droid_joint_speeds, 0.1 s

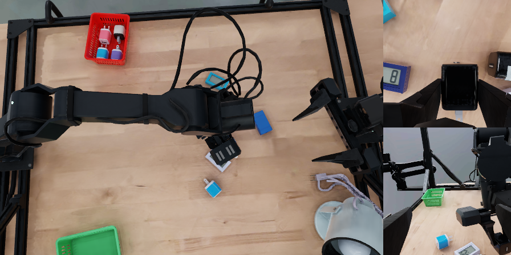R joints 16 1 2 1 -1 3, -58 -226 220, -25 97 2, 96 25 -8, 80. L joints 0 137 119 -56 -8 -25, 12 -66 58, 12 -25 -96, -91 -42 0, 31. Camera -129 1 722, 21 -2 -98, -8 -100 0

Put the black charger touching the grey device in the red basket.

[0.00, 0.00, 0.00, 0.00, 0.00, 0.00, 0.00, 0.13, -0.07, -0.08, 0.00, -0.01, -0.04, 1.00]
